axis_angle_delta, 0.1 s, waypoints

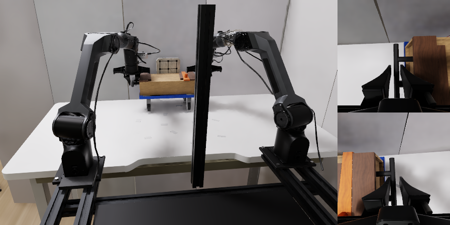R 542 -169 126, 45 -1 -90, -4 -100 -1, 22. L 542 167 129, 44 1 -90, -1 -100 -1, 22. Camera -617 126 475, 91 -10 -40, -11 -99 0

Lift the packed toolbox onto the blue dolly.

right position: -0.7 0.3 0.7; rotation: -0.44 0.54 0.72 1.2; gripper: 2.2
left position: -0.4 -0.3 0.7; rotation: -0.95 -0.31 0.08 0.3
